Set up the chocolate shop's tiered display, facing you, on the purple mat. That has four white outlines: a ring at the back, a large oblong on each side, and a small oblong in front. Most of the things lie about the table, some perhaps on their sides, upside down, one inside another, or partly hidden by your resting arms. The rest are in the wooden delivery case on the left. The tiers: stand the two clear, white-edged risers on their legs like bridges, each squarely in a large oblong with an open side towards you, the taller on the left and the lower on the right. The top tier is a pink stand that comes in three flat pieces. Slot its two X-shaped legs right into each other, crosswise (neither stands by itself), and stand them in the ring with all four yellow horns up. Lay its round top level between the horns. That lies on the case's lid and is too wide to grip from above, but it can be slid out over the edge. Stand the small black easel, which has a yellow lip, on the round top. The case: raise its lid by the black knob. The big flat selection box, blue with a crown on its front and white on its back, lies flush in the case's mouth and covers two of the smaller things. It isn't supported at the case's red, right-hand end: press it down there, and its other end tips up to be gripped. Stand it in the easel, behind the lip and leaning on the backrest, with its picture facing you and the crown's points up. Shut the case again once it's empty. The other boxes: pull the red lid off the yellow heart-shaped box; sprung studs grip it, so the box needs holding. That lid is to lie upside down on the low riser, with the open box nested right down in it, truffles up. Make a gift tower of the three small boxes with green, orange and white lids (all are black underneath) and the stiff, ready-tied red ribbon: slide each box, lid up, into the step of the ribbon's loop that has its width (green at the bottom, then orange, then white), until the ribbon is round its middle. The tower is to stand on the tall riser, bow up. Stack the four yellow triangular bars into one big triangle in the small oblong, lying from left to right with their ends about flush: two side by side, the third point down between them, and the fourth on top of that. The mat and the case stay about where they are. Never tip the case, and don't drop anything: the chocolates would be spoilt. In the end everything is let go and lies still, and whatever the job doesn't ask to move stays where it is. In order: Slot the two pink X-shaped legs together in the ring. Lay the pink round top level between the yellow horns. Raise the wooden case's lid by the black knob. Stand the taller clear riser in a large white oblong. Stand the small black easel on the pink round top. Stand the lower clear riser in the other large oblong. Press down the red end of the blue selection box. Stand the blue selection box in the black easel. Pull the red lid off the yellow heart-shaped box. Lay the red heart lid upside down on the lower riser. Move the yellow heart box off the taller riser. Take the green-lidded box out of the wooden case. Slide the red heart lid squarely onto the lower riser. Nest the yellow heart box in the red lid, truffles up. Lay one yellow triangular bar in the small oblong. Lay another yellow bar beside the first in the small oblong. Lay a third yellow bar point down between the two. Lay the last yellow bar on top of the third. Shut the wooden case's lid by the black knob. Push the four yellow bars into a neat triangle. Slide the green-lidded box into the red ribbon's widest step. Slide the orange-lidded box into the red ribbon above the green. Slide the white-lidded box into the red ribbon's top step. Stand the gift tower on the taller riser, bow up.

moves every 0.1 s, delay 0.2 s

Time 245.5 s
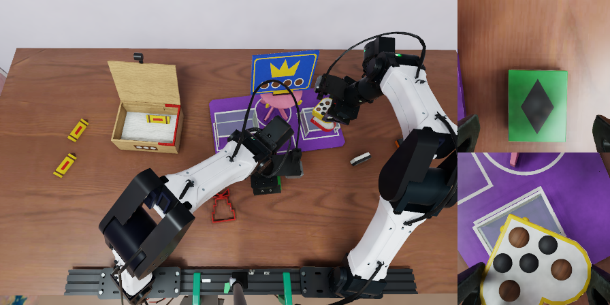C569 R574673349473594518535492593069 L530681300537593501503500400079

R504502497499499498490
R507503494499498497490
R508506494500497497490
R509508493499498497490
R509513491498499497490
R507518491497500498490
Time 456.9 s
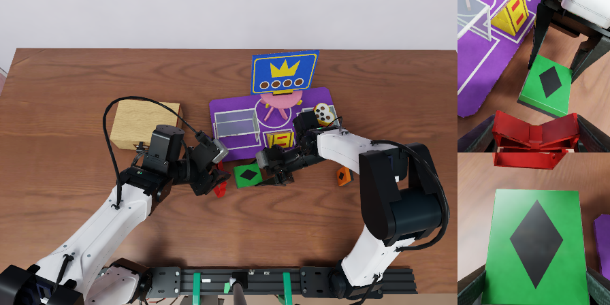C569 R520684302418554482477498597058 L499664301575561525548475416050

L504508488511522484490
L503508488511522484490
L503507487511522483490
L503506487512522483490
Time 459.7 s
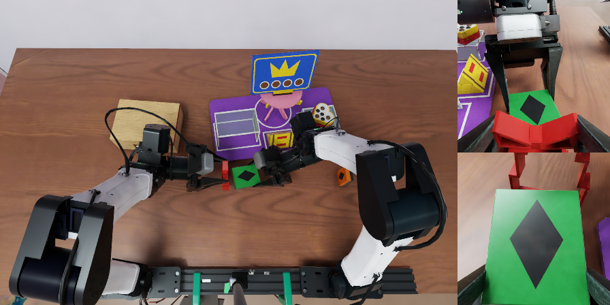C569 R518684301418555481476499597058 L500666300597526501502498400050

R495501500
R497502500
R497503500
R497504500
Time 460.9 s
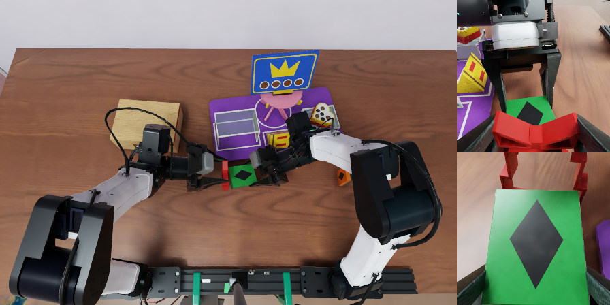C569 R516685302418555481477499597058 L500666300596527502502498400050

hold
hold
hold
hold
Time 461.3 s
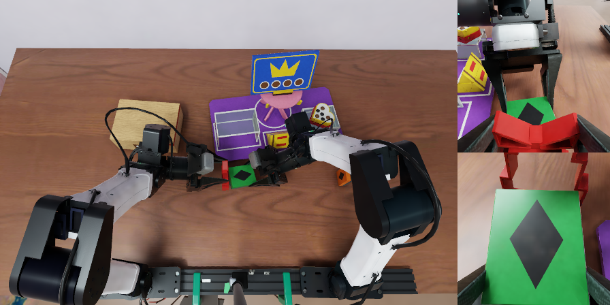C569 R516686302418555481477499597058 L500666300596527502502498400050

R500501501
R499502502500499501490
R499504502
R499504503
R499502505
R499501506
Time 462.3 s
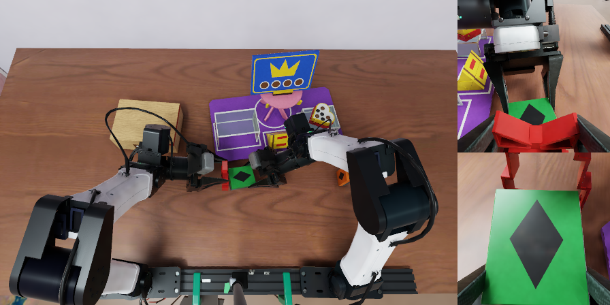C569 R515687301418553480477501597058 L500667300596527502503497400050

R498499508503501494490
R497497508504503491490
R497495507505504487490
R498493506505505485490 L501497498
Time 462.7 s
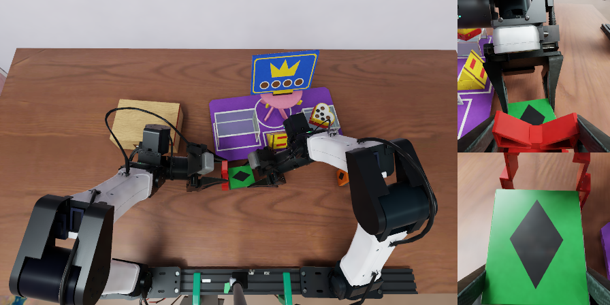C569 R514687302418553480477501597058 L500667300596528503503497400050

R499494503504508486490 L501497498501502498490
R498494500503511489490 L501497498501502498490
R498495497501514490490 L501498498
R499496497500515490490 L501498498
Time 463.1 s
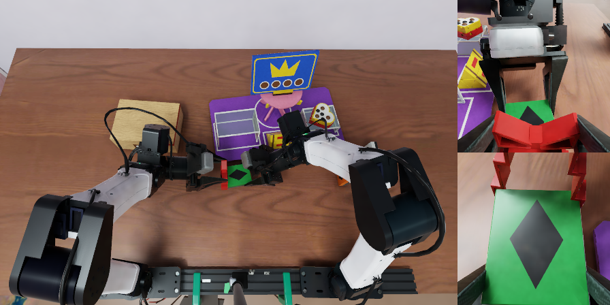C569 R512685302423563486481498598058 L500667300596528503504497400050

R494497497499513491490
R492498497499510493490
R494500499499507495490
R496501501500505496490
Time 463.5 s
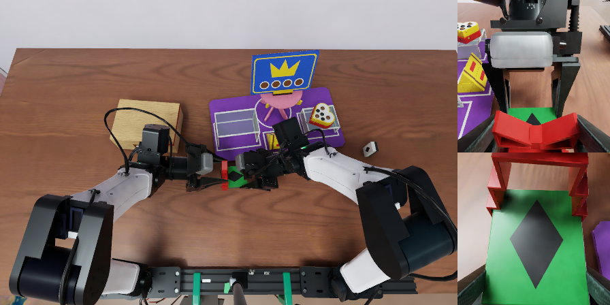C569 R510684301426567495491498600058 L500666300596526502502498400050

R496501501500504496490
R496501501501503496490
R496501501501503496490
R495501501501502497490
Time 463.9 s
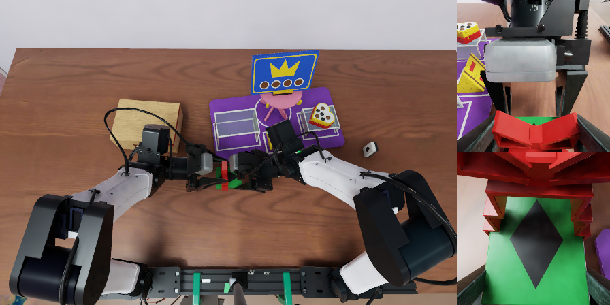C569 R507684300427568496494500600058 L500666300596526502502498400050

R494501500501502497490
R496500500501502497490
R498501501500502497490
hold
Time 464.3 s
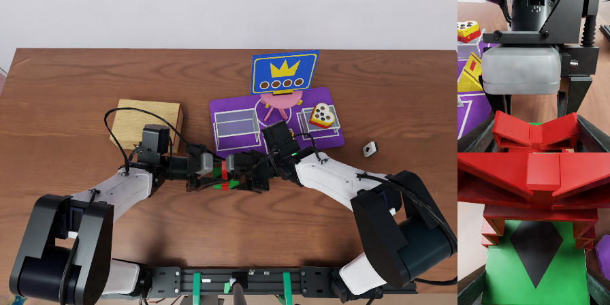C569 R504684300427569497495499600058 L500666300596527502503498400050

hold
hold
R500500501501501498521
R501500502501501498521
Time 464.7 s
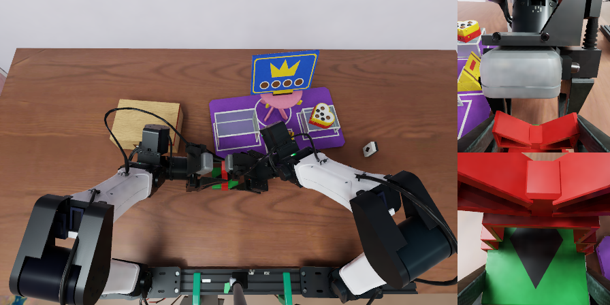C569 R504684300428569497496500600058 L500667300596527502503498400050

R501500502501500498518
R502498503 L500502502
R501497504 L499503503
R500496505 L499503503
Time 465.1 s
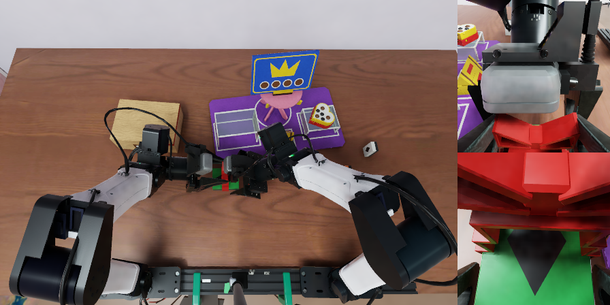C569 R504685299430571497496501600077 L500666299597525501501497400050

R500496504 L499514502
R499496503 L499524502
R497491506503500502500 L499533500497499502490
R495486508504499504500 L498539496495499503490
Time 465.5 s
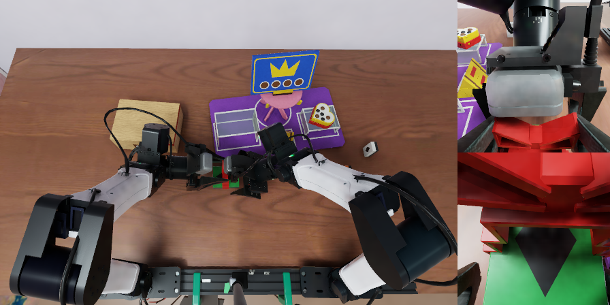C569 R504685299430572497496500600077 L500666300597524501501501400050

R499485507504499504500 L498536494495499503490
R503483505503499503500 L498532493495499503490
R508484503502499502500 L498523493495499502490
R509485502502499502500 L498517493495499502490
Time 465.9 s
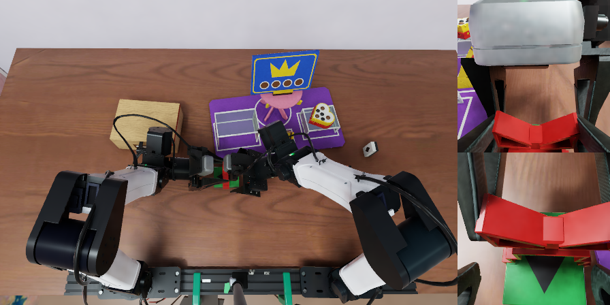C569 R504684300430571498496499600078 L500674301597524501501501400050

R514484502502499503500 L498512493496499502490
R518483501502499502500 L498511493496499502490
R523480502502499502500 L498511493496499502490
R524477502503498503500 L498511493496499502490
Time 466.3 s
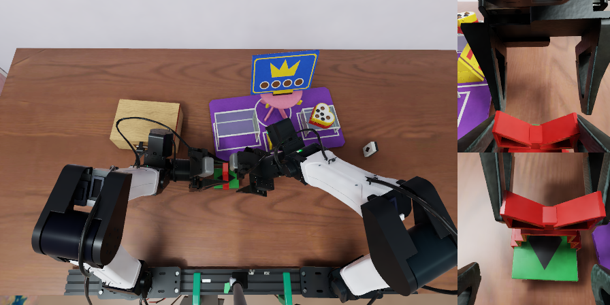C569 R509681300431572497497501600078 L500676301597524501501501400050

R517480504504498503500 L498510495496499502490
R510483504505498504500 L499506497498499502490
R516488503504498495500 L499504499
R528492503503498486500 L499504499
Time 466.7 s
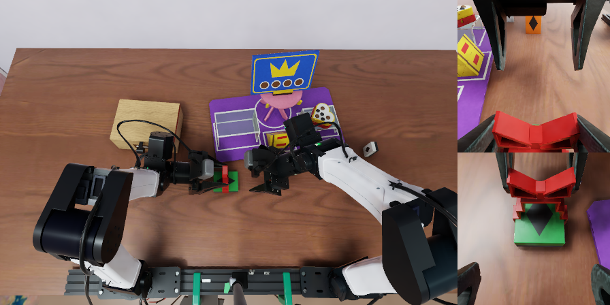C569 R517677300431572497498502600078 L500678300597525501501499400050

R536493508506499479500 L499503499
R541496512508499476500 L499503499
R544498512508499474500 L499503499
R546500512508499472500 L499503499
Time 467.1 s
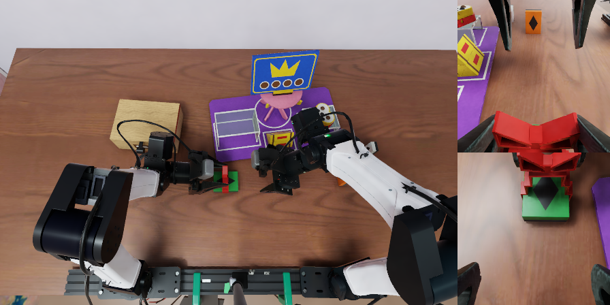C569 R525675298442581494497505600078 L500678300597525501501499400050

R547500511507499471500 L499503499
R548499510506499471500 L500503499
R550498511506499471500 L500503499
R550498510506500470500 L499503499
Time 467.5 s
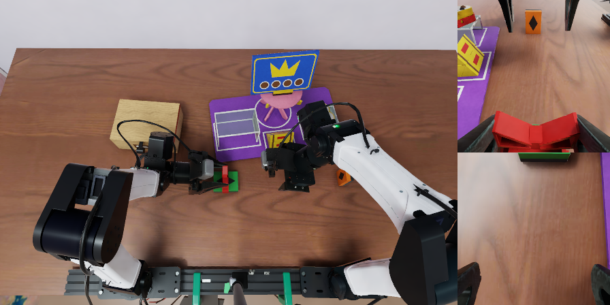C569 R538675300466594495497504600078 L500678300597525501501499400050

R551498509505500470500 L499503499
R551497508504500470500 L499502500
R552496509504500469500 L499502500
R552497508504500469500 L500502499
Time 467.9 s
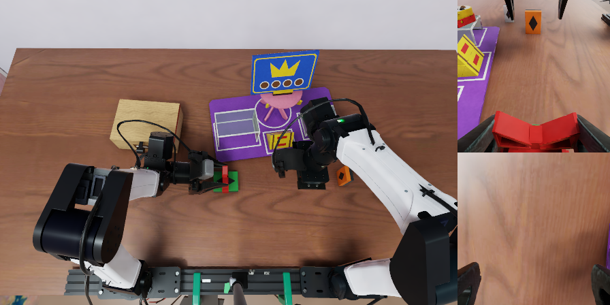C569 R551675301493600497497502600078 L500678300597525501501499400050

R553498507503500468500 L500502499
R552499505501500469500 L500502499
R540500503500501476500 L499502500
R536501502499500479500 L499502500
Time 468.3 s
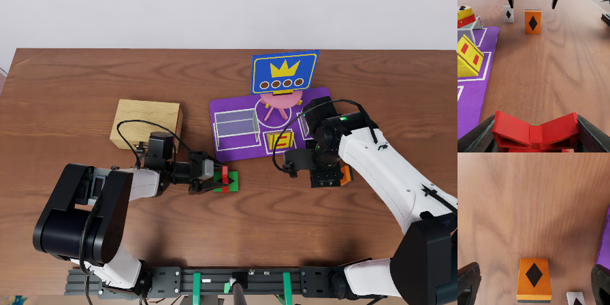C569 R564674303520598501497499600078 L500678300597525501501499400050

R532500501499500481500 L499502500
R531501500499501481500 L500502500
R528502499499500483500
R523503498498500487500
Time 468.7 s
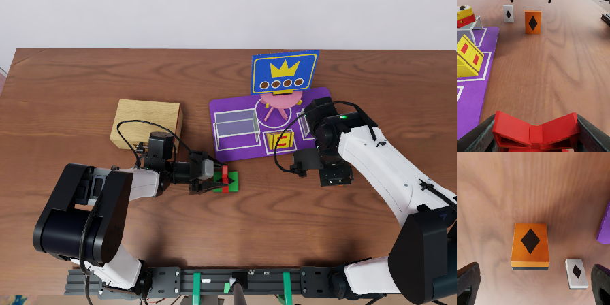C569 R573673304538592502497499600078 L500678300597525501501499400050

R519507496497501490500 L499502500
R515512494497500493500 L499502500
R513514494497500495500
R513515493496500495500
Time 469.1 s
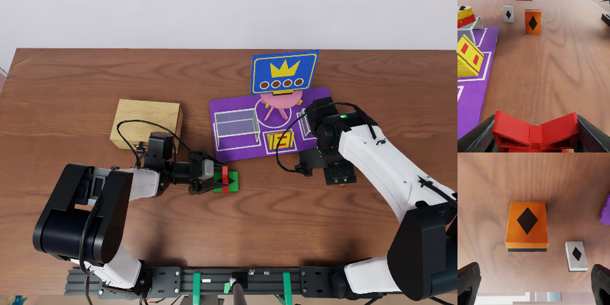C569 R577672305546589503497498600078 L500678300597525501501499400050

R513515493496500496500
R511514492496500496500 L500502499
R510511492496500496500 L500502500
R508509493496500496500 L500502500
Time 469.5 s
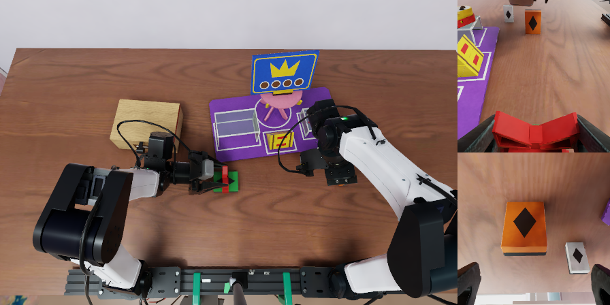C569 R579674305547588504498497600078 L500678300597525501501499400050

R508509493496500496500
R507509493496500496500 L499502500
R507508493496500496500 L499502500
R506506494497500497500
R504503497
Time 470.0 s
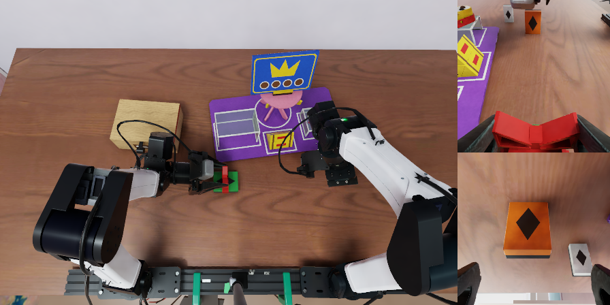C569 R580676304548588502498499600078 L500678300597525501501499400050

R502502499
hold
hold
hold
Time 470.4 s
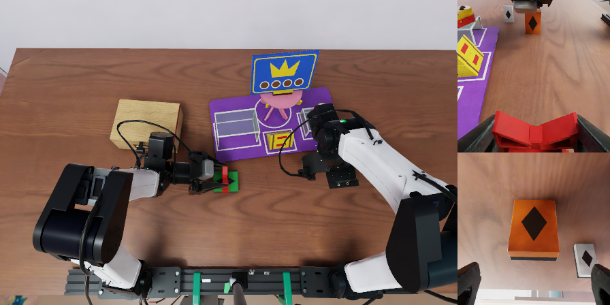C569 R581677303550587500498501600078 L500678300597525501501499400050

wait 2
R503504500
R505509500
R507512498
R507513498499501500500
R505508498
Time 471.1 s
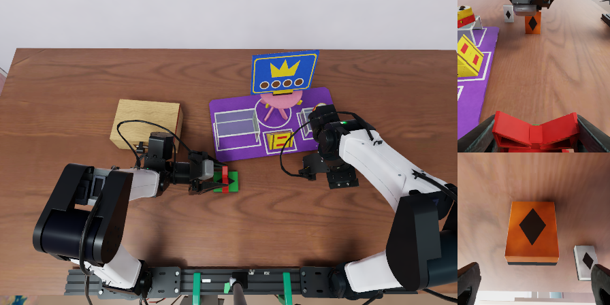C569 R582679304550587501498500600078 L500678300597525501501499400050

R505507499
R504507500
R505508499
R503505499
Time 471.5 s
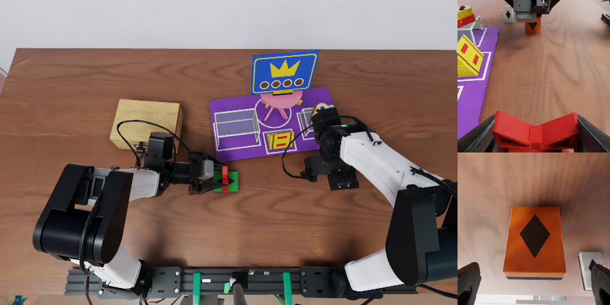C569 R584682303550587500499500600078 L500678300597525501501499400050

R503504499
R504505500
R505507500
R504505499
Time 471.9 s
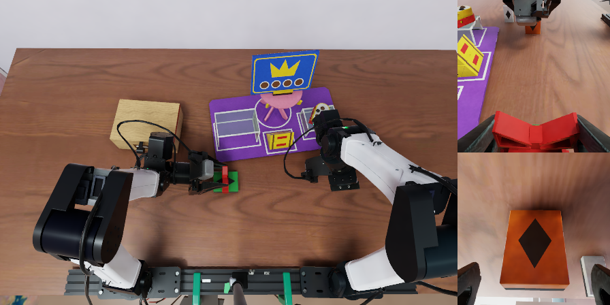C569 R585684303550587500499500600078 L500678300597525501501499400050

R502503499
hold
hold
hold
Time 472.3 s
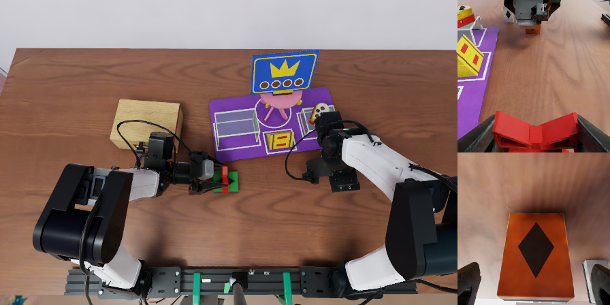C569 R586686303550587500499501600078 L500678300597525501501499400050

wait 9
R500500500500501500460
R500500500500501500460
R500499500500501500460
R500499501500501500460
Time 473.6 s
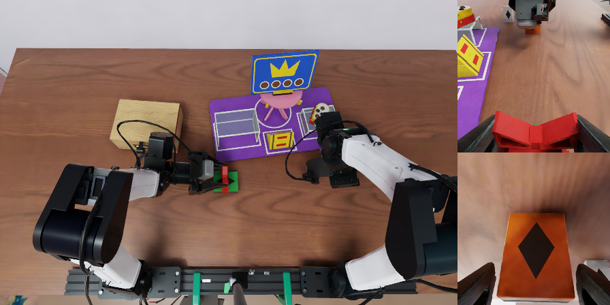C569 R587686303550587500499501600050 L500678300597525501501499400050

R500499501500501500460
R499499502501501500460
R499484502
R499469502
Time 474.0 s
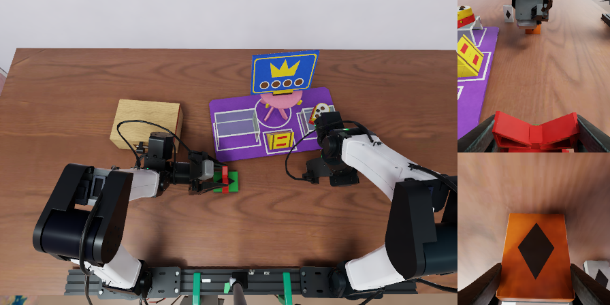C569 R587686303550587500499501600044 L500678300597525501501499400050

R499470506
R498476513507500500490
R498484510506500500490
R499487507505500500490
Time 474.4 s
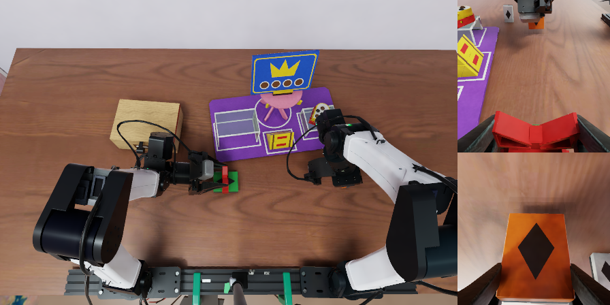C569 R587682301550586496499505600044 L500678300597525501501499400050

R499488507505500500490
R499488507505500500490
R499489507504500500490
R499492505503500500490
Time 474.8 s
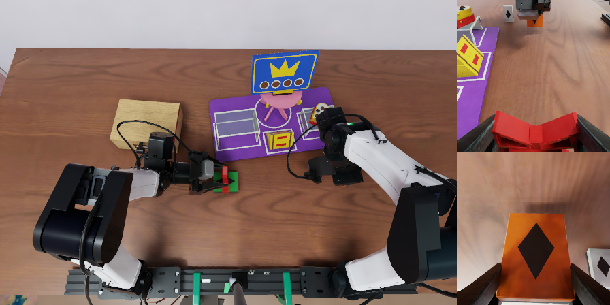C569 R587681302550586497500504600044 L500678300597525501501499400050

R499497502
hold
hold
hold
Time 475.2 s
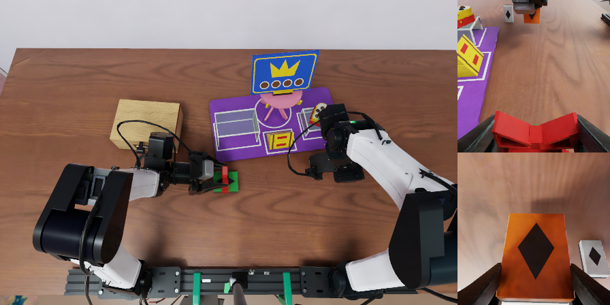C569 R587679304550586500500501600044 L500678300597525501501499400050

hold
R488501499499499508490
R476502498498497516490
R465503500497496524490
R458504501497495528490
R454506501496494530490
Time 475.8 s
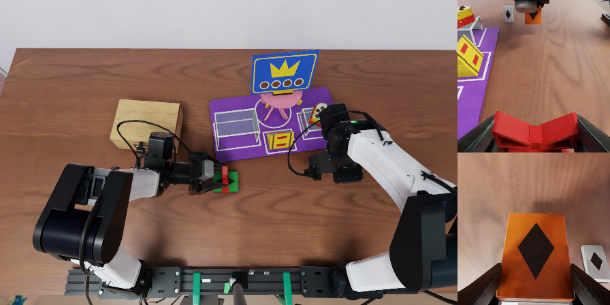C569 R584678303545590499500502600044 L500678300597525501501499400050

R453506500496493530490
R452505500496493531490
R451504499495493531490
R450504499495493532490
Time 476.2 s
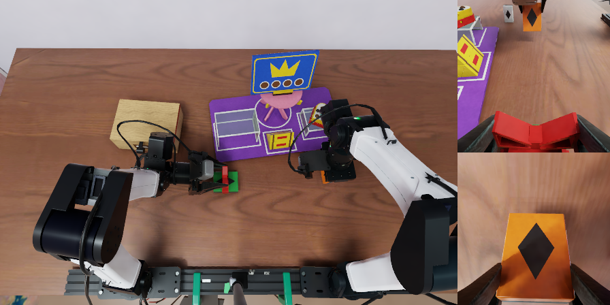C569 R573679303521598498496503600044 L500678300597525501501499400050

R450504499495493532490
R450506498495493532490
R450507498494493532490
R450507498493493532490
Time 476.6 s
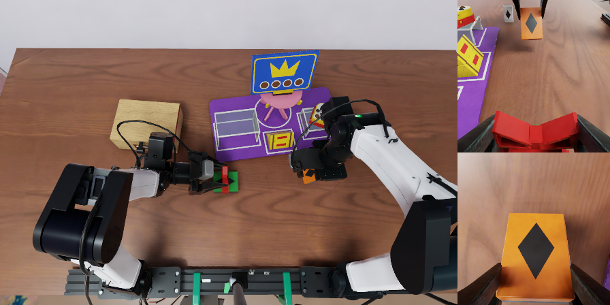C569 R561679303494600496490504599044 L500678300597525501501499400050

R450506499494494533490
R450504501495494533490
R449502499495494533490
R449502498495494533490
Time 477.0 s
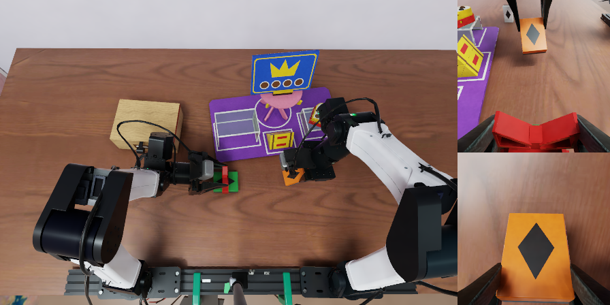C569 R550681302468594489484506599044 L500678300597525501501499400050

R449500498495494534490
R449500496495494534490
R450499496495494534490
R462498495495495526490
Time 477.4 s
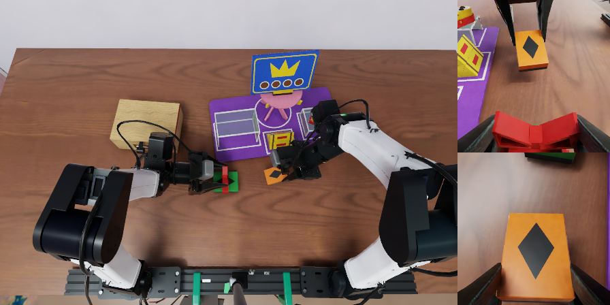C569 R538682303445582485479504598044 L500678300597525501501499400050

R467498494495496524490
R469498496496496523490
R469499496496496522490
R474499496496497519490
